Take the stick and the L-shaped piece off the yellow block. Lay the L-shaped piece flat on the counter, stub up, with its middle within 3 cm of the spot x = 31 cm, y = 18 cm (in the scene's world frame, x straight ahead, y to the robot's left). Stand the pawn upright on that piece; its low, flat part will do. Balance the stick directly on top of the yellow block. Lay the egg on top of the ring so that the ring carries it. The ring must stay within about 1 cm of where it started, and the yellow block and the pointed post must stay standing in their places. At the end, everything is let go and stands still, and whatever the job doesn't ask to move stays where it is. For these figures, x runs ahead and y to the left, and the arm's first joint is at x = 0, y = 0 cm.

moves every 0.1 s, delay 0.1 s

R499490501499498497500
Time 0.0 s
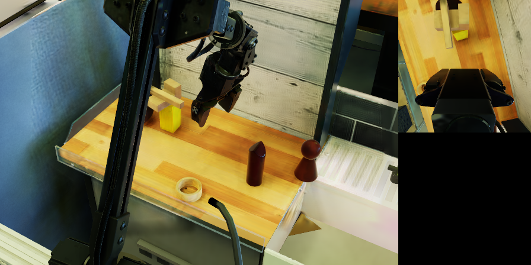C541 R508632412477596518429496430051

R500479502498498496500
R491474504496497492476
R482471509495495489476
R475482510495493491486
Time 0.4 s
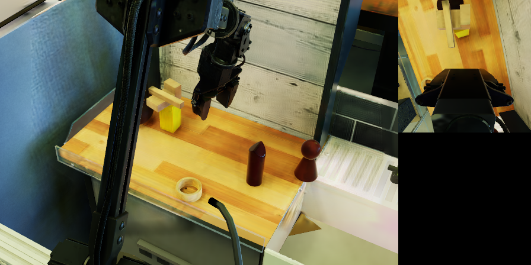C541 R507627412484598510430496429036

R475493510497494493500
R479500506497496495500
R484500505497497497500
R488500504497498498500
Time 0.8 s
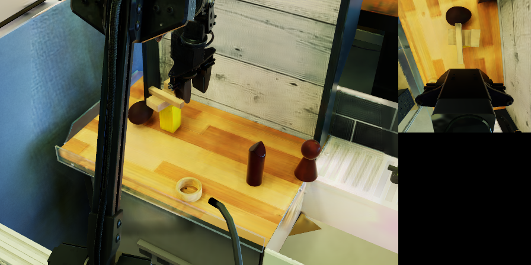C541 R499623415494600505434500424028

R492501503498499498500
R495503502498499498500
R496504502498499498500
R496505502
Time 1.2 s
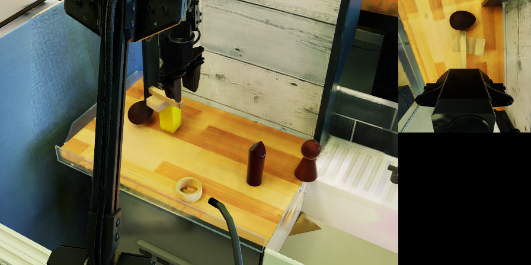C541 R496624416497600502436500423028

R496505501498500499500
R499502502
R500500501
hold
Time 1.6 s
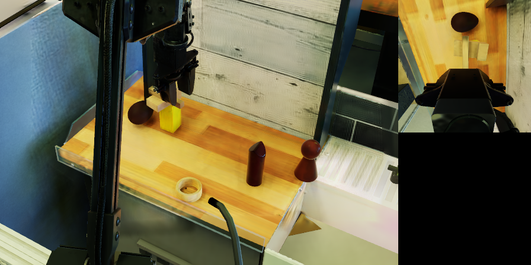C541 R494626417499600500437499422028

R502499500
R502499500
R502499500
R503499500
R502499500
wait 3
R501508499500500499500
R501515498
R501516498
R501514498
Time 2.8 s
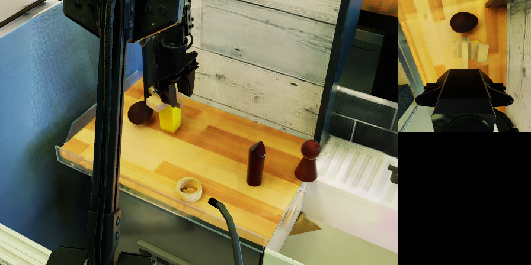C541 R494628417499600500437499422028

R501508499
R501505499
R500503499501499499494
R500503499501499499494
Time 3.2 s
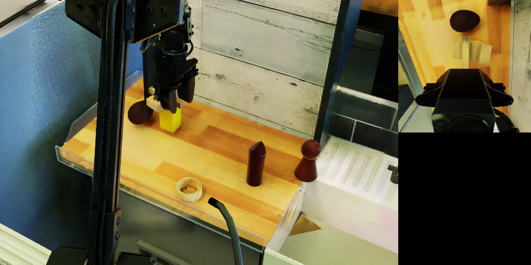C541 R494630416499600500437499422027

R500503499500499500494
hold
R500501500501500500479
R500501500501500500480
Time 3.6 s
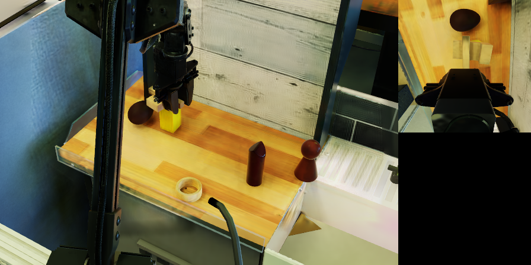C541 R494631416500600500437500422015

R500501500500500500491
R500501500500500500491
R500500500500500500491
R500487502
R500474503501500500491
R504474500501507500491
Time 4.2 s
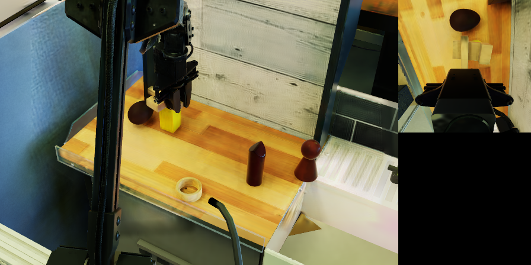C541 R494630416500600499437499422010

R508475501502515500491
R508482493500518500491
R507488488500519500491
R510491487501520500491
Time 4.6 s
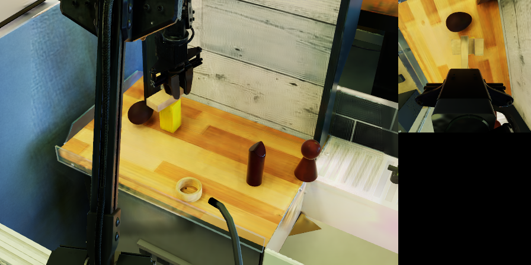C541 R495623415500600500424500435010

R511494488501520499491
R511497488501520500491
R512500488502519500491
R510504489501519500491
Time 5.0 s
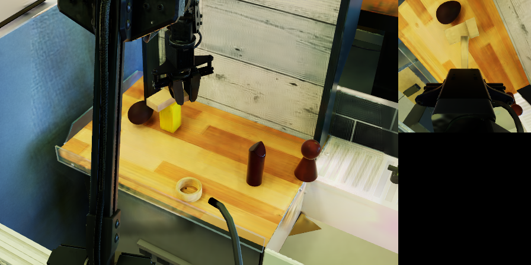C541 R498623410500600499409499458010

R509507491501520500491
R506512494500520500491
R505516494499520500491
R502520497500516501491
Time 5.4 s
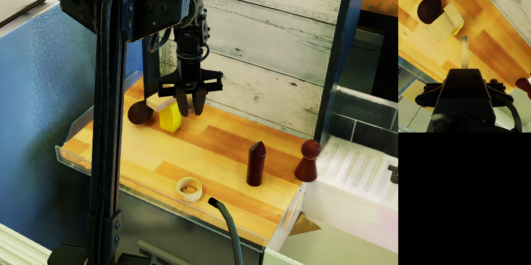C541 R500626406500600500401500485010

R500523499500513502491
R500527499499508502491
R501527499499503501491
R501525498
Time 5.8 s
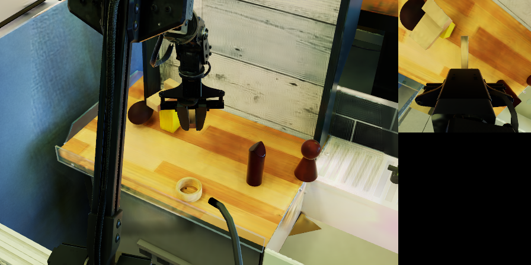C541 R500634406501600501400501497010

R501521498
R500516498
R499512499
R498510500
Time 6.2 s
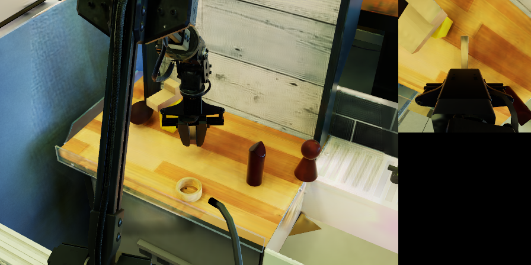C541 R501642406501600500400501498010

R498509500
R497509500500500501491
R497509500
R496509500
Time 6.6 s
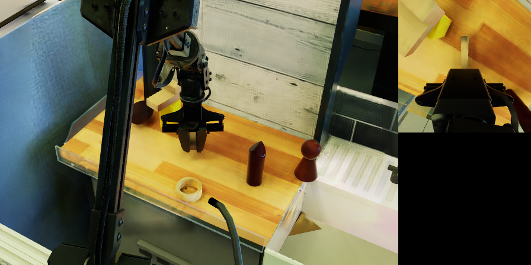C541 R501645406501600500400501498010

R497507500
R498503500
R498501500
hold
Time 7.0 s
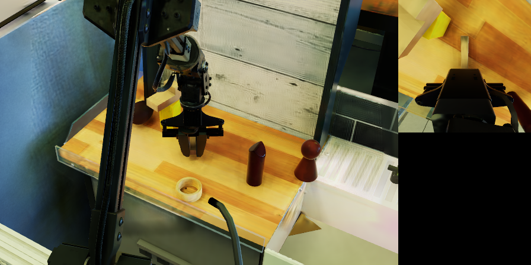C541 R501647406501600500400501498010

hold
R499503500
R500505501
R502506499
R505505499
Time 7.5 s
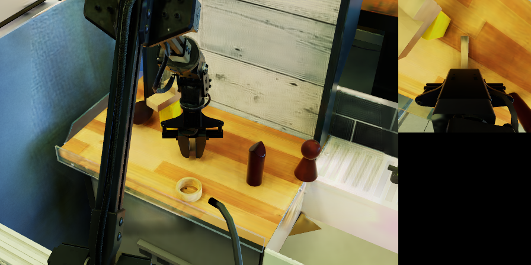C541 R500648406500600500400500498010

R504503499
R502501500
R502500500501500500515
R502500500501500500515
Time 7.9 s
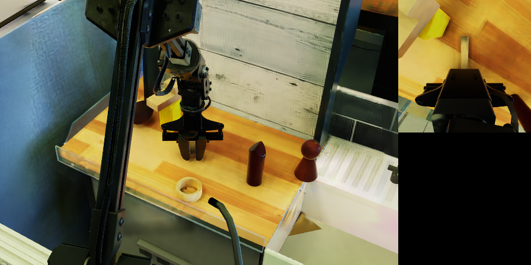C541 R501649406500600500400500498011

R501500500500500500513
hold
hold
hold
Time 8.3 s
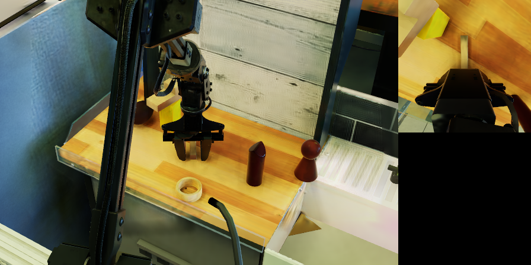C541 R501649405500600500400500498025

hold
R500489499
R499477499
R500468502500508501526
R500462506502517500526
R495461510502521500515
R490458514502519500500
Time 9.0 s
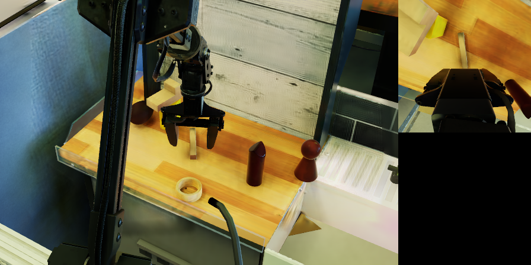C541 R501639405499600498401499514049

R489464519501517499500
R489471521500516498500
R485479525500516498500
R482485526500516499500
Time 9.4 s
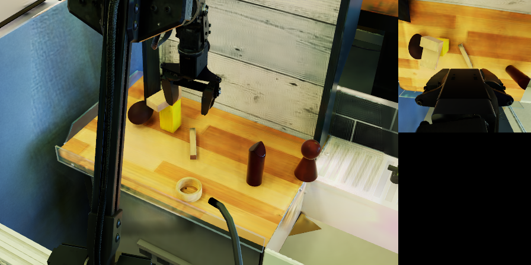C541 R499625413499600501410498543050

R486494518499508499500
R487500514498506499500
R489500515498509499500
R489500515499508499500
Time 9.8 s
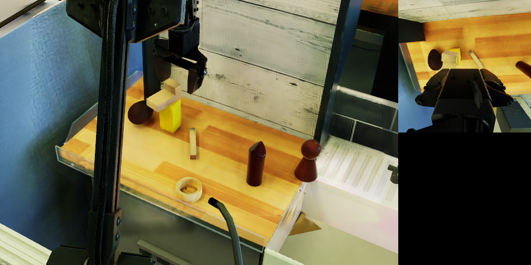C541 R495621420498600501419498558050

R490501512499506499500
R492502508499503499500
R494504506500502498500
R496506504500503498500
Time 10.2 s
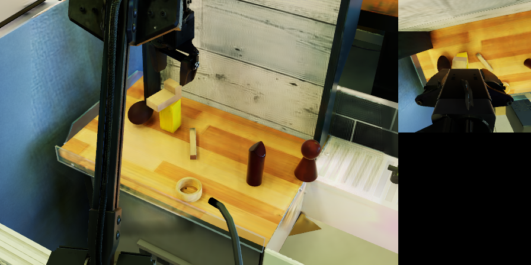C541 R492621425498600501424498565050

R496506504500503499500
R496506505500503499500
R496507506501503499500
R496505505
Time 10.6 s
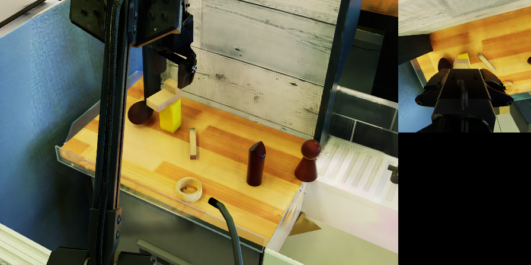C541 R492624426498600500427499569050

R496503503
R497501502
R498500502
R498500502
R498500502
R498500502
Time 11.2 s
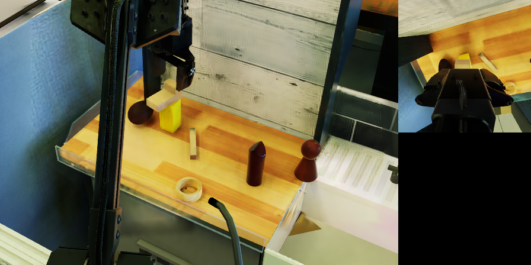C541 R491625426498600500428499569050

hold
hold
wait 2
R500507498
R498514497499500500500
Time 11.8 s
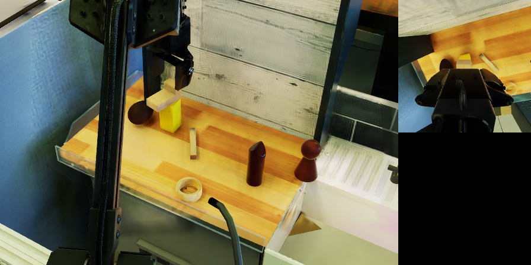C541 R491625427499600501428498569050

R499518496
R498521496
R499516497
R500512497
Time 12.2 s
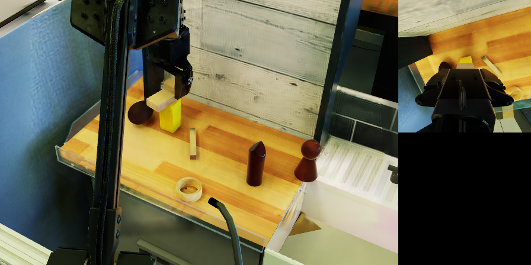C541 R491630427499600502428498569050

R500507498
R500504498
R500503498499500500492
R500503498499500500492
